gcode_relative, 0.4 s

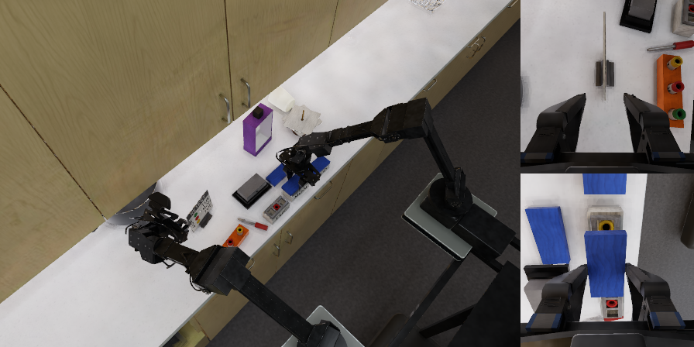R 406 -92 79, -1 0 -100, -100 -1 1, 43. L 549 287 129, 10 -70 -71, -97 -24 9, 45. Camera 29 487 1264, 35 -37 -86, -71 -70 1

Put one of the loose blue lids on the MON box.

T1 G91 G1 X1.0 Y-2.9 Z-6.3 A-0.3 B0.0 C0.0 S32.9
T2 G91 G1 X0.0 Y0.0 Z0.0 A0.0 B0.0 C0.0 S45.7
